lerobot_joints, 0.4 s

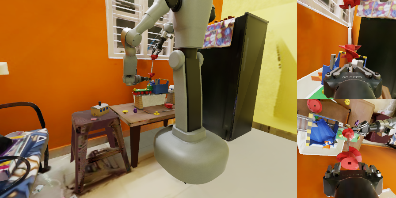R joints 7 55 -55 119 -36 17 -66, 401 42 535, 27 40 -87, -27 90 33, 52. L joints 63 -44 23 -62 -54 -42 54, 342 119 303, 32 -94 -8, -93 -33 14, 10. Camera -814 885 450, 81 -53 -25, -54 -84 1
{"right_j1.pos": 7.3, "right_j2.pos": 55.0, "right_j3.pos": -55.5, "right_j4.pos": 119.4, "right_j5.pos": -35.6, "right_j6.pos": 16.8, "right_j7.pos": -65.6, "right_grip.pos": 51, "left_j1.pos": 62.6, "left_j2.pos": -44.0, "left_j3.pos": 23.2, "left_j4.pos": -61.7, "left_j5.pos": -53.9, "left_j6.pos": -41.7, "left_j7.pos": 54.4, "left_grip.pos": 9}

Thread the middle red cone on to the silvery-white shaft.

{"right_j1.pos": 6.1, "right_j2.pos": 55.6, "right_j3.pos": -56.4, "right_j4.pos": 119.3, "right_j5.pos": -37.4, "right_j6.pos": 16.0, "right_j7.pos": -65.2, "right_grip.pos": 12, "left_j1.pos": 62.6, "left_j2.pos": -44.0, "left_j3.pos": 23.2, "left_j4.pos": -61.7, "left_j5.pos": -53.9, "left_j6.pos": -41.7, "left_j7.pos": 54.4, "left_grip.pos": 0}
